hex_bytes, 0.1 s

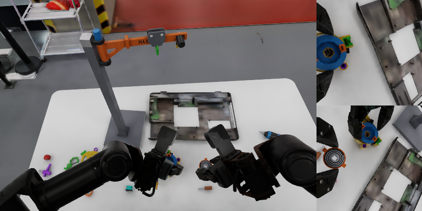R 122 719 244, -25 88 40, 85 0 53, 44. L -3 800 292, 22 88 42, 89 0 -46, 68. Camera 845, -4 82 56, 100 5 0

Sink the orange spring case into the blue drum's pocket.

800800800800800800FFF7FC803803800800800B77
